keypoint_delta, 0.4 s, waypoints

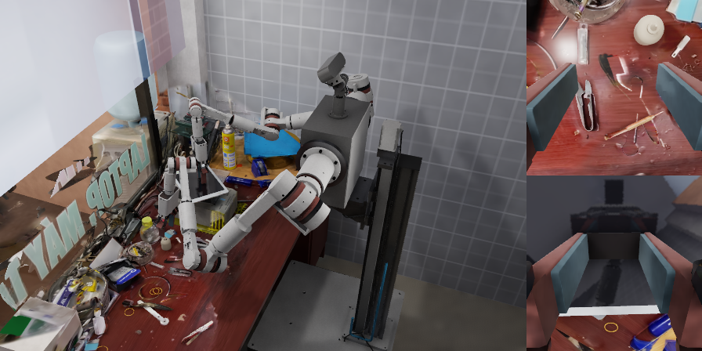R -263 1187 1717, 0 100 0, -44 0 90, 38. L -369 1221 1420, -17 98 7, 39 0 92, 58. Base. Camera 1375, 0 56 83, 100 0 0

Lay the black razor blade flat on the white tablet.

R499504503497499504501499496 L500500500501500504498500496 B500500500
